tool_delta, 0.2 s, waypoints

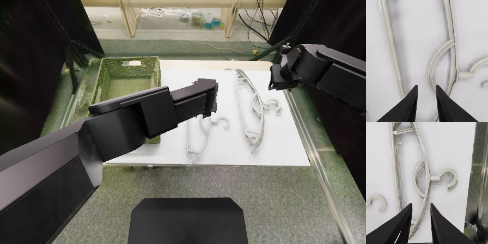R 340 460 413, 1 98 22, 100 0 -4, 26. L 72 569 357, -1 100 1, 100 1 -9, 26. Base. Camera 620, 0 87 50, 100 0 0

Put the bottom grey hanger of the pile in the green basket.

R500500500500500500500 L500503499500500500501
